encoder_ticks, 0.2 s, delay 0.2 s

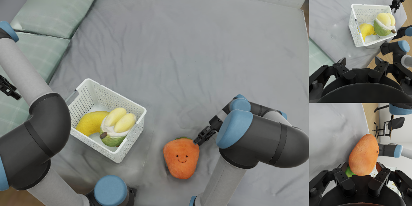R joints -186 -65 112 -79 -62 106, 338 -33 70, -70 54 -47, -38 28 88, 85. L joints -123 -72 67 -62 -105 90, 224 724 345, 0 -46 -89, -50 -77 40, 85. Camera -150 36 1180, 50 14 -86, 28 -96 0
-66,1305,3319,1154,1339,3258,85,645,1227,2816,1342,858,3069,85

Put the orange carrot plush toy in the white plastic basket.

-58,1308,3338,1132,1347,3263,85,645,1227,2816,1342,858,3069,85
